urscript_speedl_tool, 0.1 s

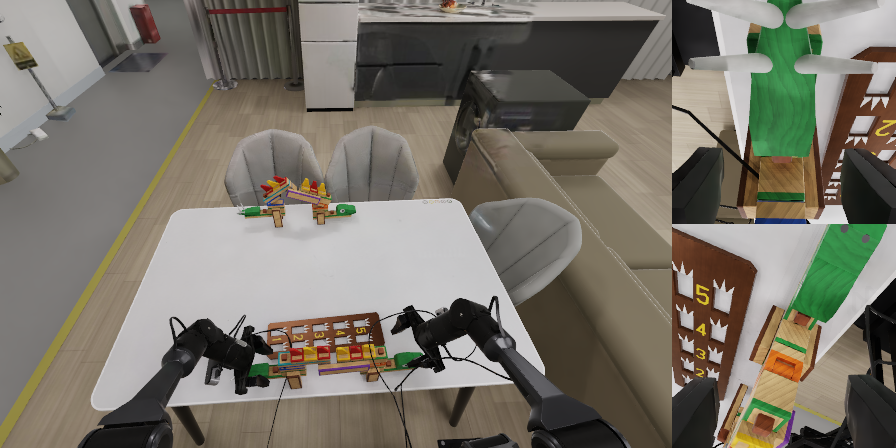R 175 766 303, -45 89 7, 39 26 -88, 66. L -178 811 269, 49 87 3, -8 1 100, 62. Camera 907, 0 72 69, 100 0 0

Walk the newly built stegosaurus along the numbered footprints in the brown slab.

speedl(in_tool([0.042, 0.001, 0.076, -0.14, -0.09, 0.55]), a=5) # right
rq_move(47) # right
speedl(in_tool([0.000, 0.000, 0.000, 0.00, 0.00, 0.00]), a=5) # left
rq_move(59) # left
